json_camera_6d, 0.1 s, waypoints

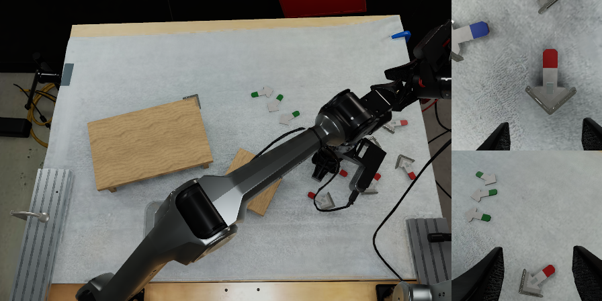R 328 -141 788, -58 -15 80, 67 -64 37, 50. L 227 9 820, 15 27 95, -52 84 -15, 50. Camera 837, -2 -36 -93
{"right": {"position": [0.328, -0.141, 0.788], "rotation": [-0.457, -0.751, -0.478, 0.672, -0.643, 0.367], "gripper": 0.050}, "left": {"position": [0.227, 0.009, 0.820], "rotation": [0.840, 0.472, -0.267, -0.521, 0.839, -0.155], "gripper": 0.050}}

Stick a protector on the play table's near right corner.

{"right": {"position": [0.328, -0.141, 0.788], "rotation": [-0.459, -0.750, -0.475, 0.672, -0.643, 0.366], "gripper": 0.050}, "left": {"position": [0.230, 0.011, 0.823], "rotation": [0.842, 0.477, -0.253, -0.520, 0.842, -0.142], "gripper": 0.050}}
